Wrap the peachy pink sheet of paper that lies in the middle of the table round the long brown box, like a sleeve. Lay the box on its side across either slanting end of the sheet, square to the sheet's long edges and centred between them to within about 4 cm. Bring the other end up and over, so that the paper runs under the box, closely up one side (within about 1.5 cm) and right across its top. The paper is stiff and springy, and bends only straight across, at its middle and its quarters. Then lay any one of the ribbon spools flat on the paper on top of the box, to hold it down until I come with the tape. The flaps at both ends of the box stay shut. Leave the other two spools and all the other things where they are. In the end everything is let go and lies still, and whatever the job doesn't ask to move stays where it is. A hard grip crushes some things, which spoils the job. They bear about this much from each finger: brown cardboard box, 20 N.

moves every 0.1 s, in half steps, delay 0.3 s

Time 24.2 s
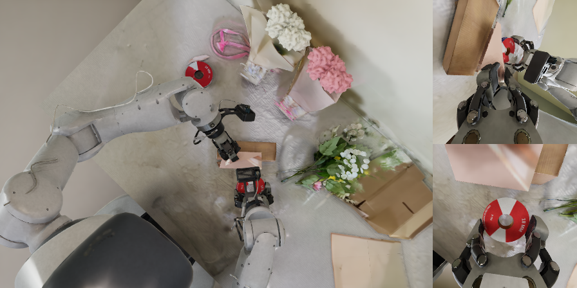C583 R525828256495587549599499512095e507783150 L512808277546568443540427445008e409764287

R498496530 L507520516490500498493e520480517
R500496520 L501512513497500500521
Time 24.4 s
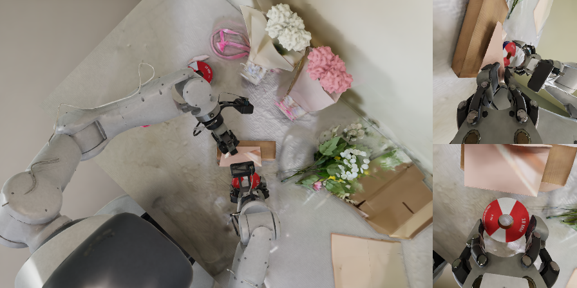C583 R522828261493587550599500515095e508784154 L512813282546564438541423451008e413763288

R497496508 L503502506500500500521
R497498503 L506494500501500499516
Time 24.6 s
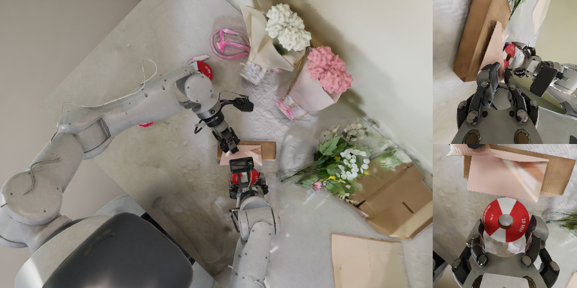C583 R522828263493587549599500516095e509783155 L513814283547561436540421454008e414762289

R497498503 L506494500
R497498503 L506494500
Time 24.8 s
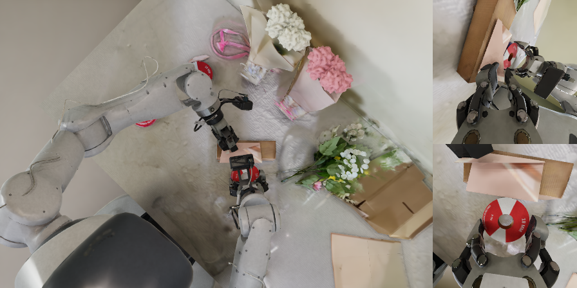C583 R522828264493587549599500516095e509783157 L512816284546561436541421455017e415761290

R497498503 L504496501
L504496501
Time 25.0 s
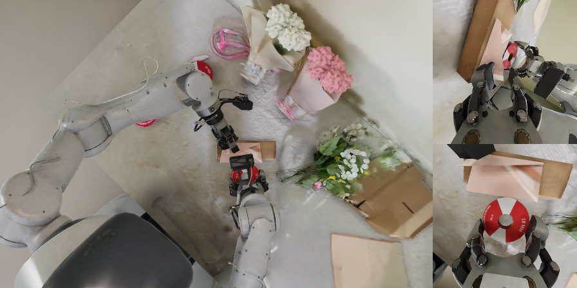C583 R522828264493587549599500516095e509783157 L512816284546561436541421455027e415761290

L498488513
L495480524
